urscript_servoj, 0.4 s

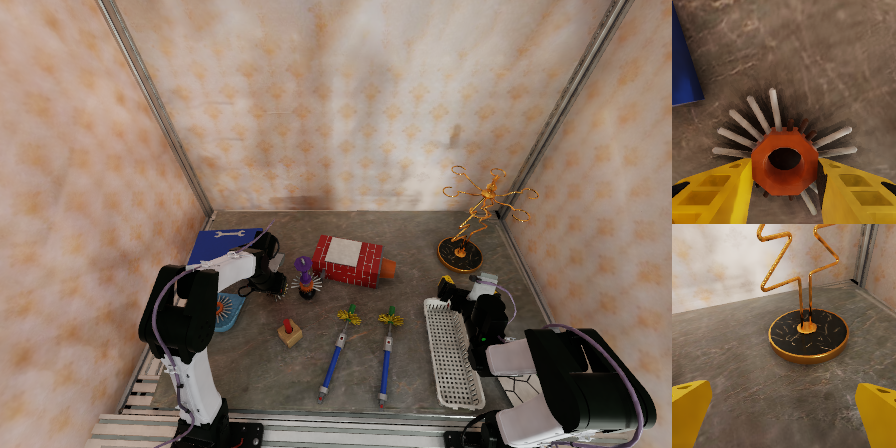R joints 2 90 14 61 9 10, 368 -317 109, 96 -12 -25, -16 -98 -13, 93. L joints -4 110 68 -33 -1 0, 390 252 25, 27 -3 -96, -14 -99 -1, 39. Camera -86 24 823, 69 3 -72, 4 -100 -1
servoj([0.0362, 1.5634, 0.2447, 1.0684, 0.1597, 0.1828]) # right
rq_move(0) # right
servoj([-0.0765, 1.9114, 1.1810, -0.5713, -0.0135, 0.0035]) # left
rq_move(147) # left

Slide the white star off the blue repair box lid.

servoj([-0.0877, 1.9255, 1.1905, -0.5729, -0.0087, -0.0009]) # left
rq_move(177) # left
